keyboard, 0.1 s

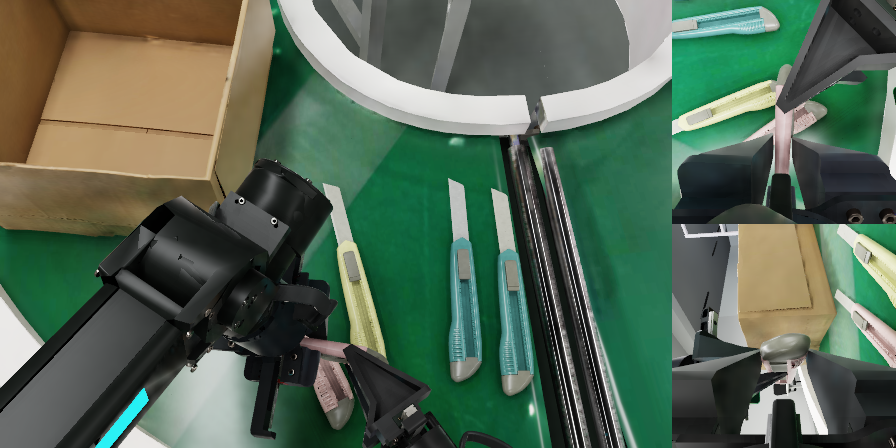R 18 586 97, -57 9 82, 0 99 -10, 35. L -20 577 110, 30 95 -4, -15 0 -99, 13. Camera 698, 0 93 37, 100 0 0

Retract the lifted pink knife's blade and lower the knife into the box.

R> d2 w1 x14 L> a2 f1 w1 x3
